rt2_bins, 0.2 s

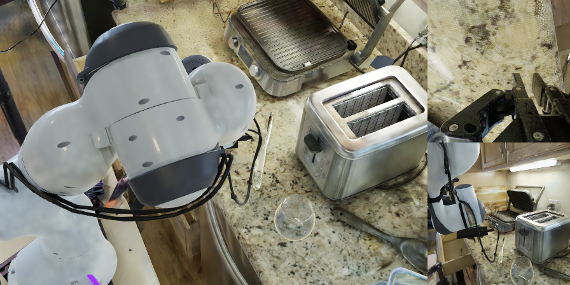R 361 195 46, 17 32 -93, -93 37 -4, 17. Camera 47 -547 1052, 25 55 -80, 91 -42 0

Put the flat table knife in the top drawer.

0 139 114 129 128 130 121 205
